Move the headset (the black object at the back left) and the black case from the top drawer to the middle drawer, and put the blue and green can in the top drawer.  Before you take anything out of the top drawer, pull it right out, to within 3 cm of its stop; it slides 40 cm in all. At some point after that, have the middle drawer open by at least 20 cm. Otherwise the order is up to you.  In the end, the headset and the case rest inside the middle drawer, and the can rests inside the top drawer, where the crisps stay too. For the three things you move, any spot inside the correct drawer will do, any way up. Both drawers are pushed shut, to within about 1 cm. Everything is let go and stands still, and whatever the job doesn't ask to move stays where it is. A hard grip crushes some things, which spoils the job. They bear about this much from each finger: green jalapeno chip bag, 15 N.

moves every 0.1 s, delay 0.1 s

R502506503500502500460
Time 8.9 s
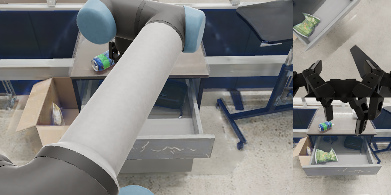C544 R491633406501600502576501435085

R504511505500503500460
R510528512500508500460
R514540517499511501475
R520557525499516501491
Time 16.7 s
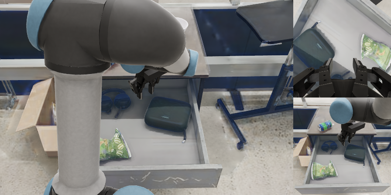C544 R497691465500600500414500450042

R463465566500535500540
R459471568501535500540
R453484568500533500540
R450491567500532500528
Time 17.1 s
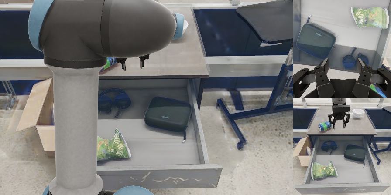C544 R483680489500600500400500491069

R447499565500531500516
R447501565501531500500
R452503558500527500500
R458502551500524500500
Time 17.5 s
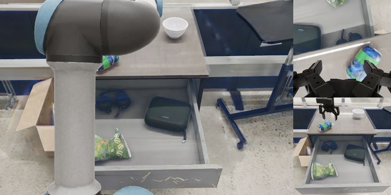C544 R465680513500600500404500530085

R470502534500516500500
R479501524500511500500
R490501510500504500500
R495500505
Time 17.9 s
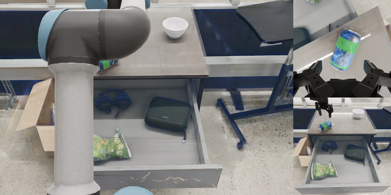C544 R457681523500600500411500545085

hold
hold
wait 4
R499503499500504500500
R499506499500507500500
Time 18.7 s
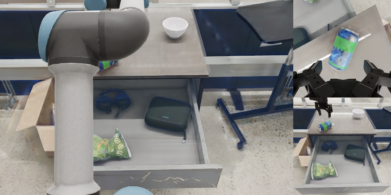C544 R456681523501600500411500545085

R498516497500516501500
R497524496500523501500
R497531495500526500500
R498531496500523500500
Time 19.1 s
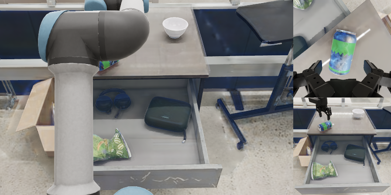C544 R455688522500600500425500566085

R499537497499513500500
R499543498499505500500
R500538499
R500528498
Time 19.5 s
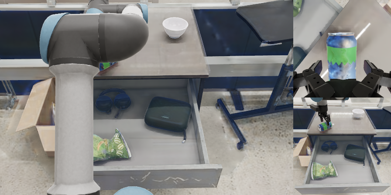C544 R455700521500600500433500574085

R501515498
R501509498
R501504499
R500504499
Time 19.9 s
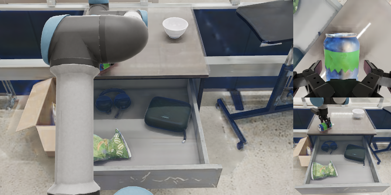C544 R455703521500600500433500574085

R501504499
R501503499
hold
hold
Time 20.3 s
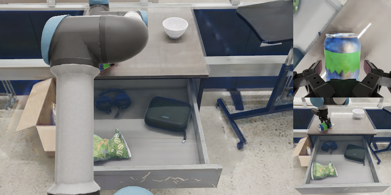C544 R455704521500600500433500574085

R500499500500500500460
R500499500500500500460
R500499500500500500460
R500499500500500500460
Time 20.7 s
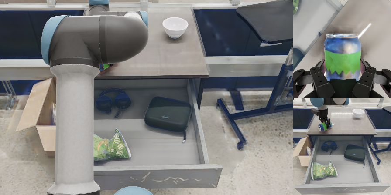C544 R455704521500600500433500574062

R500499500500500500460
R500499500500500500460
R500492500500500500460
R500485500
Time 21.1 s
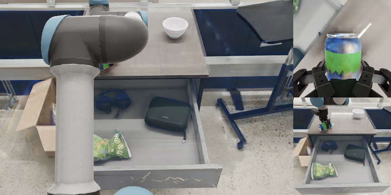C544 R455704521500600500433500574062

R501468499
R503455497
R512458483
R520471471
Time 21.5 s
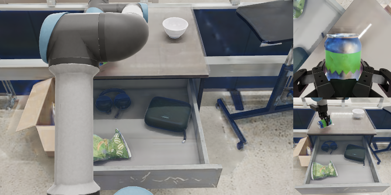C544 R456693519500600499433501574061

R532486451
R538492442
R543496432
R544497433
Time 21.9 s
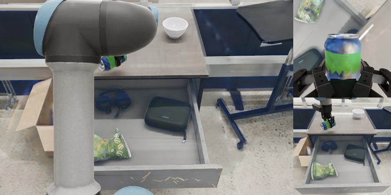C544 R469691498500600499433501574061

R545504433
R545510435
R545520439501488500490
R545528442501477500490
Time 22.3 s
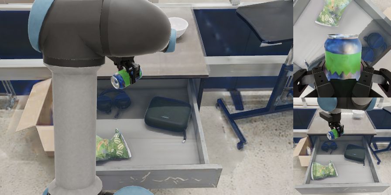C544 R485696474500600499431501572061

R544538447501469500490
R543542449501471500490
R542546451501471500490
R542547452501471500490
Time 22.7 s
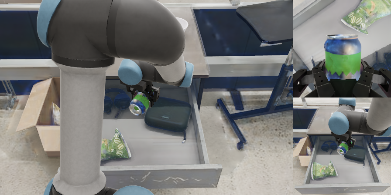C544 R501711454500600500409500541061

R542549452500470500490
R541550452500471500490
R533554461500476500490
R525557470500482500490
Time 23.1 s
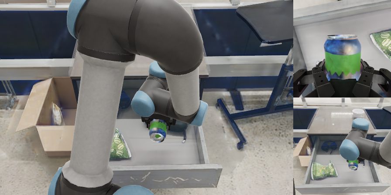C544 R515730437500600500400500506061

R513561485500491500490
R507562492500496501490
R501550499
R501536500
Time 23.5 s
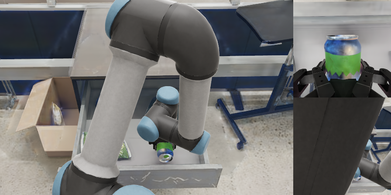C544 R519752433499600500400499497061

R500521501
R500515501
R500507501
R501502502
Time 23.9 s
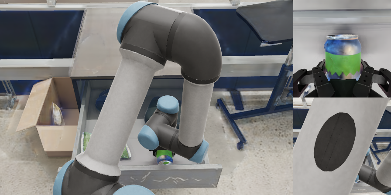C544 R519758433499600500400499498061

R501499502
R501499502
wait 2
R500498501500500499524
R500498501500500499524
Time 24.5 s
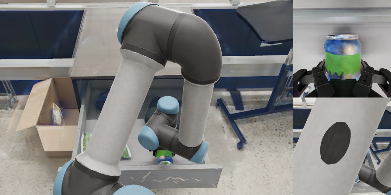C544 R519758433500600500400500498061

R500498501500500500524
R500499501500500500517
hold
hold
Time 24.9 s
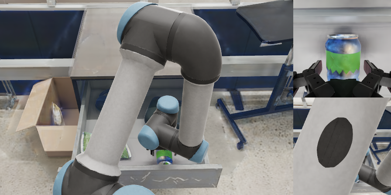C544 R519758433500600500400500498085

hold
hold
R500492500
R500485500
R500465500
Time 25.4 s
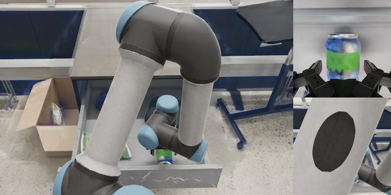C544 R519755433500600500400500498085

R500452499
R506446506501500499460
R511453513501499498460
R524475530504496492460
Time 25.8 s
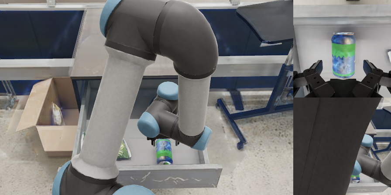C544 R521738436501600501400501497067

R534493542507494486468
R540509549508493483483
R538513547507494485493
R527512534505495490500
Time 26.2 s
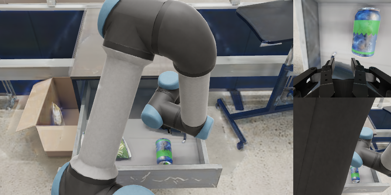C544 R534737452519598510402520491035

R517509523503497493500
R506505508501499497500
R503504503
R500503498
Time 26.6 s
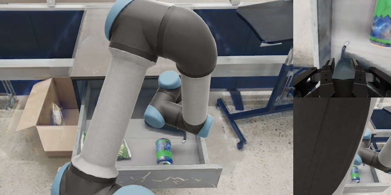C544 R538739458524596514404526489035

R499503499
R499503499
R499503499
R500502499
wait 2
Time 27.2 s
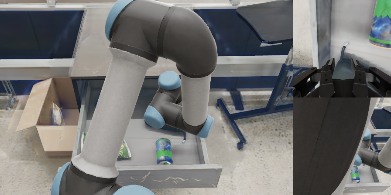C544 R538739458524596514404526489035

hold
R501508501500497500500
R503514501500495500500
R507531504500492500500
R510542506500491500500
R510544507500493500500
